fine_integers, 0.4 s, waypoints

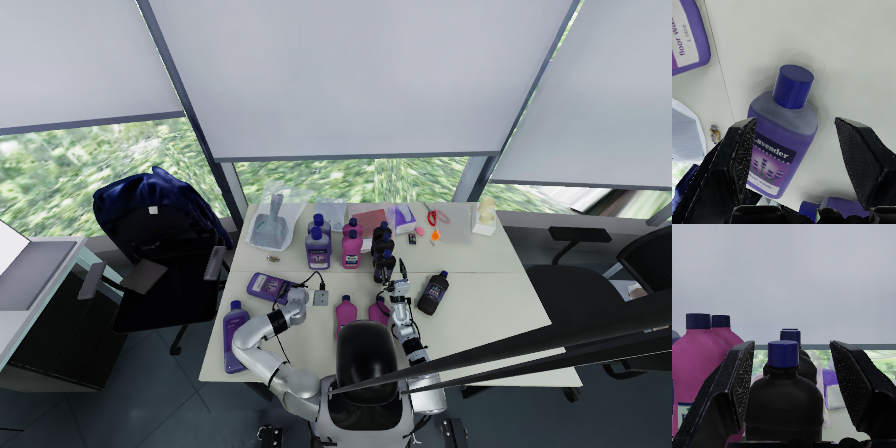R 404 -140 194, 90 7 43, 7 -100 0, 52. L 328 172 99, 42 3 -91, -91 7 -42, 54. Camera -107 62 1010, 64 -1 -76, -3 -100 -1
40405,-13996,19354,-16355,-559,-26046,5208,32768,17208,9915,-19028,20296,-3894,5411

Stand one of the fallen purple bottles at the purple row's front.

38014,-13124,16824,-20208,465,-23238,5340,33581,16948,8683,-16594,21984,-1227,5406
